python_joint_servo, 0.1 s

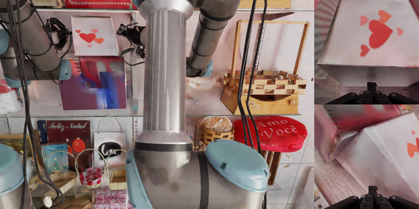R joints 86 -62 103 -224 -43 33, 695 52 345, 73 68 4, -60 61 51, 0. L joints 94 -66 110 -226 -123 -90, 676 263 343, 88 -48 3, 4 1 -100, 1. Camera -338 -59 421, 92 -5 -38, -5 -100 1
right.servo_j([1.507, -1.073, 1.793, -3.909, -0.753, 0.577])
right.gripper.move(0.000)
left.servo_j([1.639, -1.148, 1.917, -3.952, -2.141, -1.567])
left.gripper.move(0.001)

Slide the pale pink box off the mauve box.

right.servo_j([1.513, -1.069, 1.784, -3.902, -0.759, 0.576])
left.servo_j([1.633, -1.144, 1.911, -3.949, -2.135, -1.565])
left.gripper.move(0.000)
